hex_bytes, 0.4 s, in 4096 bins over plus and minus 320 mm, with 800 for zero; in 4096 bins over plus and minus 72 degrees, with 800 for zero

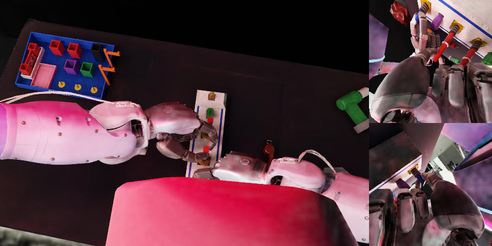R 34 710 79, -67 65 -36, 48 0 -88, 10, tips -46 -79 195, -44 -97 195, -28 -75 101, -8 -76 93, 11 -84 84. L 51 660 169, 58 71 -40, 57 -1 82, 11, tips -43 86 191, -43 104 191, -28 79 96, -7 80 91, 13 87 82. Camera 790, 0 94 34, 100 0 0

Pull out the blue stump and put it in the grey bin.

7CE8007D7800800800FFF8008008008008008008008008008008008008008008007FD8017FF800800800FFF800800800800800800800800800800800800800800800
